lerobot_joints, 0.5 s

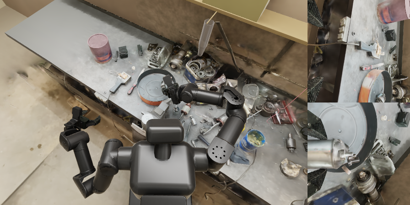R joints -89 -37 100 -104 -109 24 -58, 587 -64 151, 74 9 -66, 33 -91 25, 61. L joints 18 21 46 -132 -4 54 -69, 379 448 142, 76 -30 -58, -37 -93 -2, 95. Camera -191 18 1293, 49 2 -87, 1 -100 -2
{"right_j1.pos": -89.4, "right_j2.pos": -36.6, "right_j3.pos": 100.1, "right_j4.pos": -104.4, "right_j5.pos": -108.6, "right_j6.pos": 24.2, "right_j7.pos": -57.7, "right_grip.pos": 65, "left_j1.pos": 17.9, "left_j2.pos": 21.5, "left_j3.pos": 46.4, "left_j4.pos": -131.6, "left_j5.pos": -3.6, "left_j6.pos": 54.2, "left_j7.pos": -69.1, "left_grip.pos": 100}

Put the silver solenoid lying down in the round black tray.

{"right_j1.pos": -102.4, "right_j2.pos": -16.5, "right_j3.pos": 110.1, "right_j4.pos": -83.6, "right_j5.pos": -85.2, "right_j6.pos": 41.9, "right_j7.pos": -21.3, "right_grip.pos": 21, "left_j1.pos": 17.9, "left_j2.pos": 21.5, "left_j3.pos": 46.4, "left_j4.pos": -131.6, "left_j5.pos": -3.6, "left_j6.pos": 54.2, "left_j7.pos": -69.1, "left_grip.pos": 100}
